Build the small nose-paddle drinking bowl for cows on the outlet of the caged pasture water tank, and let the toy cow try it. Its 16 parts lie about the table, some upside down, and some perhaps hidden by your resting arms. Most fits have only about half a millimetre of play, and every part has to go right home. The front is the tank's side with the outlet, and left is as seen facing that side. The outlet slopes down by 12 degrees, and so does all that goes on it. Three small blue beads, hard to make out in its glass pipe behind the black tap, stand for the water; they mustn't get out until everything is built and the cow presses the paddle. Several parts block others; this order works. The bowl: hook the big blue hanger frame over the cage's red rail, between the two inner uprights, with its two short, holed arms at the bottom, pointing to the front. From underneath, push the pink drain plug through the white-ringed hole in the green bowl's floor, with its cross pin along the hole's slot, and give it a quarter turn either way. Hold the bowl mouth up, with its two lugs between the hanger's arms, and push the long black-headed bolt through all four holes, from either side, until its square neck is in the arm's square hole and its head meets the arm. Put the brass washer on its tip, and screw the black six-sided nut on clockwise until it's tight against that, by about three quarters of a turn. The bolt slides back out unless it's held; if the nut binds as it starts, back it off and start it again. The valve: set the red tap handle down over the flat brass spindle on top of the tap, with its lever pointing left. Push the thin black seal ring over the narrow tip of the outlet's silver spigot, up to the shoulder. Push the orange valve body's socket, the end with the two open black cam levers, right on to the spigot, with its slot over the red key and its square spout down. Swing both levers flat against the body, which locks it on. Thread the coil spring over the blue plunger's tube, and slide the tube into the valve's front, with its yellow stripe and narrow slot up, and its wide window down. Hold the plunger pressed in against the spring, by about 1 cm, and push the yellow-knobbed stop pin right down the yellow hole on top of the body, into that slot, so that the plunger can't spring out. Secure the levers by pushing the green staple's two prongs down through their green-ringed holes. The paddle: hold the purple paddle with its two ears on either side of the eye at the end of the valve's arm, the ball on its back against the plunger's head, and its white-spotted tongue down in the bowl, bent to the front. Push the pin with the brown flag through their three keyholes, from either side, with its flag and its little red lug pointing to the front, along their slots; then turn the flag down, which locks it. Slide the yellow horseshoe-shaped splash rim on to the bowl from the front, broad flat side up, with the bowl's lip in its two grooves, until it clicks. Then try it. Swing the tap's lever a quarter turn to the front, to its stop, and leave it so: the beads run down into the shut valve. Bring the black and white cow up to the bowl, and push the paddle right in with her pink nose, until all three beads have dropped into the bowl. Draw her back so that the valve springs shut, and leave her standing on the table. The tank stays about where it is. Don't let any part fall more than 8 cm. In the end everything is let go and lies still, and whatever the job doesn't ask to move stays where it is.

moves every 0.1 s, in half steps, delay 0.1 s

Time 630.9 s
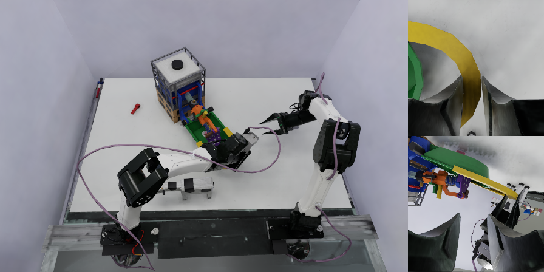C559 R567713388423564508525541412036 L542728361553573544566498425024

L485502532
L490502527
L488500529
L485500532
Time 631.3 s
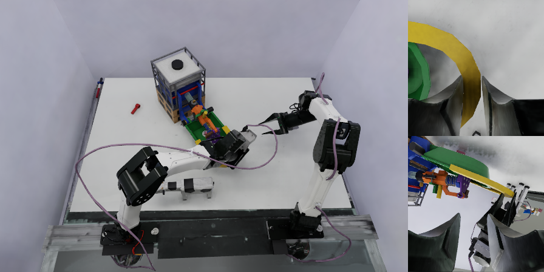C559 R567713388423564508525541412036 L541728362553573543565497424024

L484500536505496503490
L480500539505496503490
L477500546507496503490
L474500549507496505490
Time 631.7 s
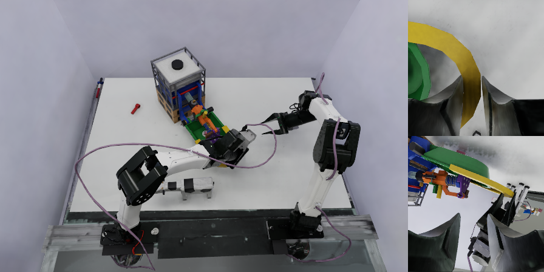C559 R567713388423564508525541412036 L541728362554573541564495424024

L476500548507494505490
L476500548510494506490
L476500548511494506490
L476500548512492508490
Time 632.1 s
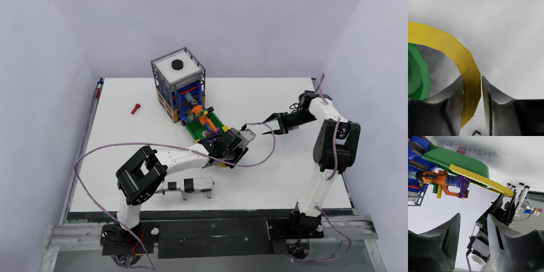C559 R567713388423564508525541412036 L541728362555573539564493423024

L476500548512492508490
L476500548512492508490
L476500548512492508490
L476500548512492508490
L476500548512492508490
L476500548512492508490
L476500548512492508490
L474500549512492508490
L476500548512492508490
L500500500500500500490
hold
hold
L497500505
L498500502
L500500500
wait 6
L502500502
L503500503500496502490
L502500508500494502490
L501500512500492502490
L499500515500492502490
L498500517500494502490
L496500519502494502490
L494500520
